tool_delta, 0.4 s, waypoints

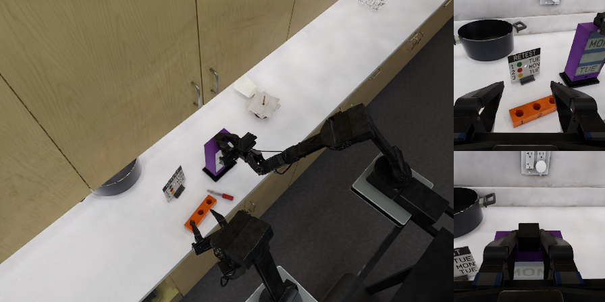R -14 1043 679, -70 17 69, 70 -3 71, 27. L -66 1065 386, -50 21 84, 86 -1 52, 65. Camera 1264, 1 86 51, 100 -1 0

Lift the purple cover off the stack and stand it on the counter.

R673504473500502502489 L500500500
